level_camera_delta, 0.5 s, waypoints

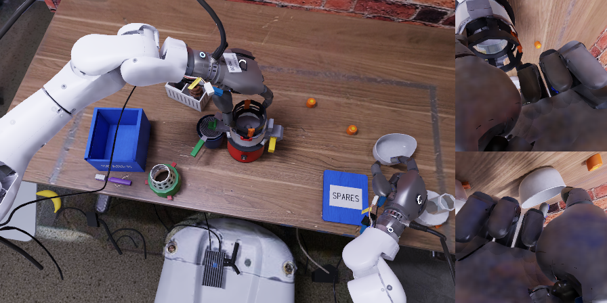R 402 746 260, -6 64 76, -98 10 -16, 26, tips -49 -146 230, -48 -179 231, -20 -138 138, 3 -141 131, 16 -149 122. L 38 630 343, -1 100 0, 81 1 59, 76, tips -80 129 214, -82 219 214, -36 150 119, -14 155 117, 2 161 108. Camera 810, 0 93 36, 100 0 0

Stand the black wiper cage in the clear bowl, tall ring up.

R500500500500500500499i500499500r500500500 L501503499500500500456i500500500
